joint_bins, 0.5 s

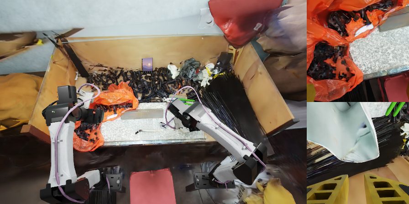R joints 42 86 82 -83 37 -57, 260 -195 220, 43 -42 -80, 90 23 36, 15. L joints 9 72 86 -78 9 17, 265 313 274, 44 -8 -89, -17 -99 0, 87. Camera -88 29 972, 51 -1 -86, -2 -100 0

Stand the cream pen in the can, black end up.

87 106 123 137 91 147 43 107 120 76 165 156 169 199
